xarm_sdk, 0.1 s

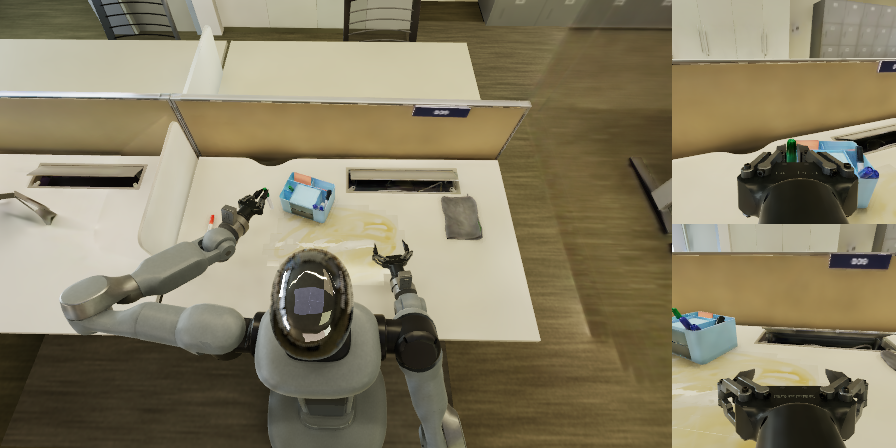R 419 -225 101, 95 13 -28, 14 -99 0, 102. L 554 232 227, 89 -31 -32, -33 -95 2, 16. Camera -167 -44 1301, 48 1 -88, 2 -100 0
right.set_servo_cartesian([418.7, -225.0, 101.1, 179.7, -73.4, 8.4])
right.set_gripper_position(850)
left.set_servo_cartesian([554.4, 231.7, 227.0, 176.8, -71.1, -15.9])
left.set_gripper_position(135)

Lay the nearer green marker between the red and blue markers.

left.set_servo_cartesian([549.2, 259.9, 218.7, 175.9, -63.5, -12.7])
left.set_gripper_position(0)
